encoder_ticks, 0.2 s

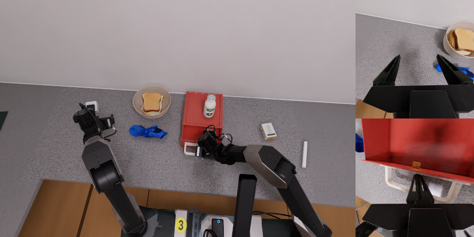R joints 54 135 -87 4 -11 47, 332 81 25, 43 36 -83, 11 -93 -34, 0. L joints 35 98 -52 -15 -17 10, 384 531 183, 79 22 -57, 26 -97 -1, 94. Camera -102 147 1002, 53 5 -85, 8 -100 -1
2660,3583,1054,2096,1921,2586,0,2445,3165,1455,1879,1851,2160,94

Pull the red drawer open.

2722,3538,1149,2057,1893,2624,0,2445,3165,1455,1879,1851,2160,95
